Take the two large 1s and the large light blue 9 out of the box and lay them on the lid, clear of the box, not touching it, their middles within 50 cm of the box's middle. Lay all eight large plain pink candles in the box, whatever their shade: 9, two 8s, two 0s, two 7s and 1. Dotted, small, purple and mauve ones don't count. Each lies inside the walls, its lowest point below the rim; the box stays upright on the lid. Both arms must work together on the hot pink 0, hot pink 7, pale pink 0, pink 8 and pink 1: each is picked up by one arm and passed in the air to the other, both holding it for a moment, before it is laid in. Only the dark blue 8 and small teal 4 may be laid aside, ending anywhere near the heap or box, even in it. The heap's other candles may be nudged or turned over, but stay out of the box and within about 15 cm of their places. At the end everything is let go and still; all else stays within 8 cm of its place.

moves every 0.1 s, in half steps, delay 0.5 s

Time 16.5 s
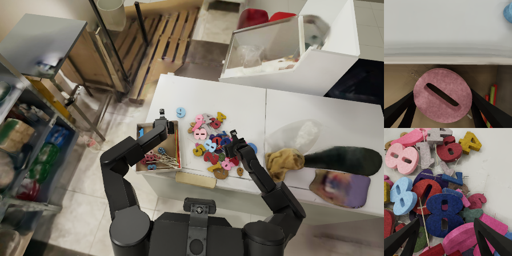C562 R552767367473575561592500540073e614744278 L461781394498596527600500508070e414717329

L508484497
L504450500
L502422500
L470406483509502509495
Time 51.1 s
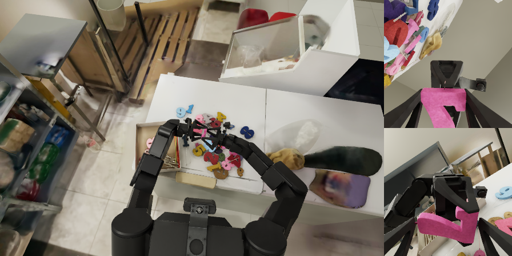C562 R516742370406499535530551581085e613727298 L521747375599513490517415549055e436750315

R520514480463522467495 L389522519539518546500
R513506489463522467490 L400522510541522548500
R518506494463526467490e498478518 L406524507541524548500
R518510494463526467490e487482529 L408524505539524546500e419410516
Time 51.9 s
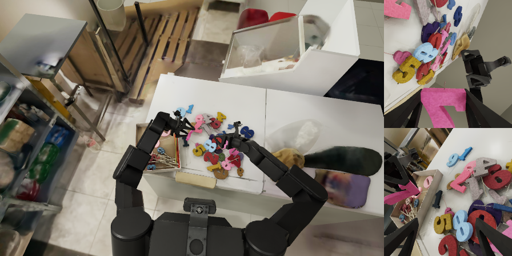C562 R537751371432551554573558537074e624716293 L500751377586548481551415516055e419736321

R517524506460528466500 L406520501537524547500e445426491
R523528514458530464500 L402518506539524546500e445422489
R532532515458532464500 L394518506541524550500
R532548519465530467500e427470557 L408524501534520541500
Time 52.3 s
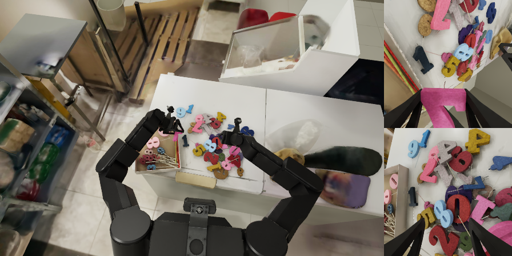C562 R543754371460579547590544503057e619711301 L484756379562577488575436482055e406721323

R532564519469526471500 L419528496530520537500
R527562513482518482500 L443528496518512524500
R523548508491510491500 L463526494507504511500
R514524503 L480518496e494486499
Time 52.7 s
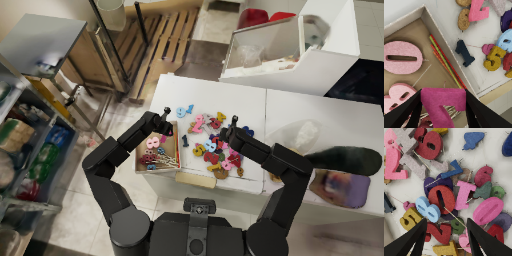C562 R546759371488596526595519475053e607702315 L467760381532595504584473453055e398710322

R512518497 L481512494e494486499
R508512497 L479504494
R508508499 L478494504
R508508497 L480492504
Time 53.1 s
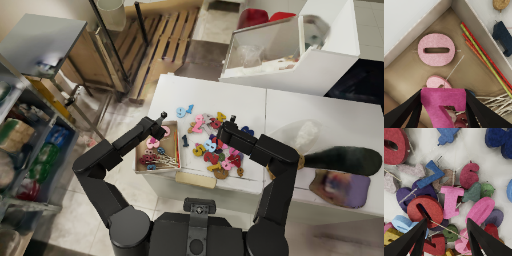C562 R549768374506599511593499462053e596699324 L456765382514597520581501441055e393706318

R506506497 L480494504
R504506498 L484496502
R504502500 L494498499
L498500500
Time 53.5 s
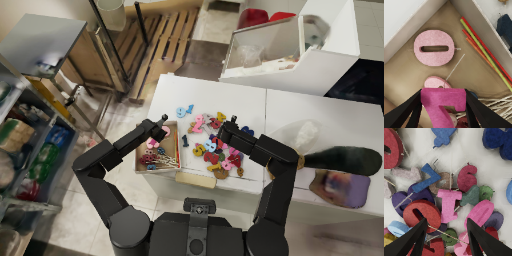C562 R550769374506599510592498461053e595700324 L456768380513597519580502440055e393705319

hold
hold
hold
R500510500 L500510500
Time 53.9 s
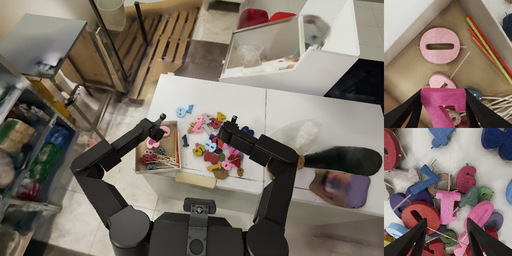C562 R551770374507599510592498460053e595700323 L454767381512597520581503441055e392704318

R502520500502500498500 L500522500
R504536500501502494500 L498546498
R500544500501500494500 L500568496
R496536504 L497574492494498505500
R494528503 L497560492494498505500
R498522502 L510538499
R500528498 L516534498
